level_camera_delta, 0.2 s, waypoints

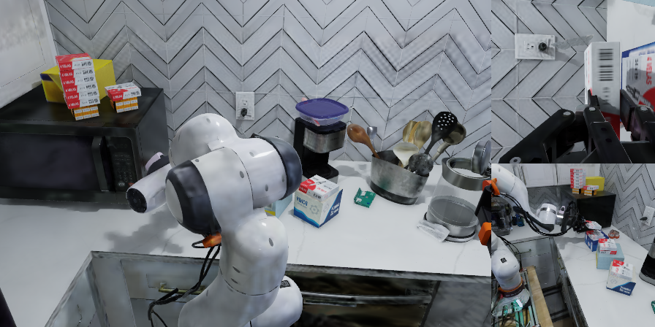R -140 634 1053, 37 23 90, -2 97 -24, 24. Camera 835, 0 51 86, 100 -1 0

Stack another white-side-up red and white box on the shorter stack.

R481409511494483500476
